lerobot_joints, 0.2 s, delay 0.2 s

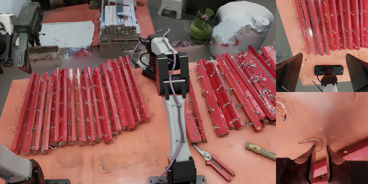R joints 5 144 124 -70 0 -47, 460 -218 17, 0 -1 -100, 80 -60 0, 20. L joints 11 86 111 -87 6 10, 278 274 320, 48 -2 -88, -3 -100 1, 87. Camera -182 -95 764, 63 -2 -78, -3 -100 0
{"right_j1.pos": 5.4, "right_j2.pos": 143.7, "right_j3.pos": 124.1, "right_j4.pos": -70.3, "right_j5.pos": 0.2, "right_j6.pos": -47.4, "right_grip.pos": 23, "left_j1.pos": 10.6, "left_j2.pos": 85.6, "left_j3.pos": 110.6, "left_j4.pos": -86.9, "left_j5.pos": 6.3, "left_j6.pos": 10.3, "left_grip.pos": 100}

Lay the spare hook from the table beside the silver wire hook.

{"right_j1.pos": 5.3, "right_j2.pos": 143.3, "right_j3.pos": 122.9, "right_j4.pos": -69.4, "right_j5.pos": 0.3, "right_j6.pos": -47.4, "right_grip.pos": 23, "left_j1.pos": 10.6, "left_j2.pos": 85.6, "left_j3.pos": 110.6, "left_j4.pos": -86.9, "left_j5.pos": 6.3, "left_j6.pos": 10.3, "left_grip.pos": 100}
